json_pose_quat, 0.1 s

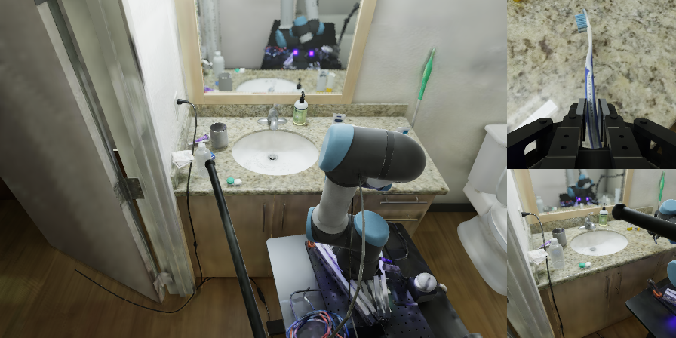R 366 -83 68, 35 -45 -82, -79 -61 0, 11. Camera -574 487 1015, 72 -12 -69, -16 -99 1
{"arm": {"position": [0.366, -0.083, 0.068], "rotation": [0.131, 0.857, -0.419, 0.269], "gripper": 0.011}}

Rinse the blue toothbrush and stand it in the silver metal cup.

{"arm": {"position": [0.370, -0.075, 0.081], "rotation": [0.131, 0.857, -0.419, 0.271], "gripper": 0.000}}
